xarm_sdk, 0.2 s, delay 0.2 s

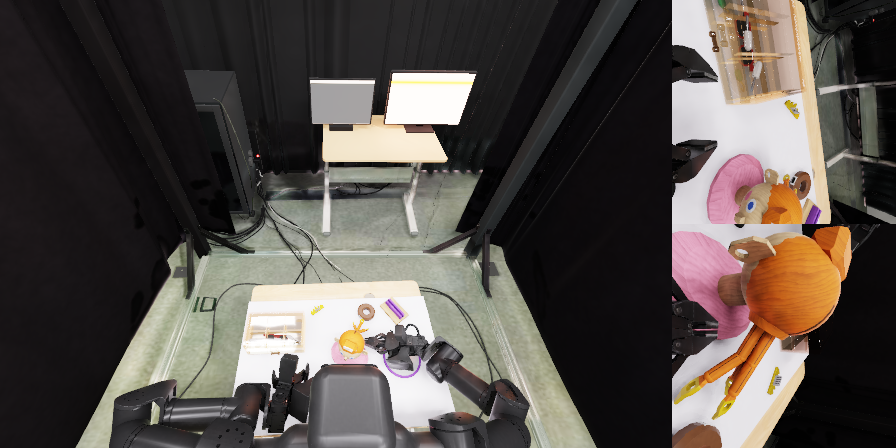R 400 -124 44, 23 92 -31, 97 -24 0, 0. L 284 136 155, 76 -15 -63, -21 -98 -2, 54. Camera -42 38 1211, 68 -4 -73, -3 -100 2
right.set_servo_cartesian([400.3, -124.2, 44.5, 179.6, -71.9, 76.4])
right.set_gripper_position(0)
left.set_servo_cartesian([283.6, 136.4, 155.4, -178.2, -51.0, -13.7])
left.set_gripper_position(442)

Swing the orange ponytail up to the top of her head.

right.set_servo_cartesian([400.2, -124.1, 44.3, 179.6, -72.0, 76.3])
left.set_servo_cartesian([295.7, 111.0, 154.6, -179.9, -49.4, -14.5])
left.set_gripper_position(443)
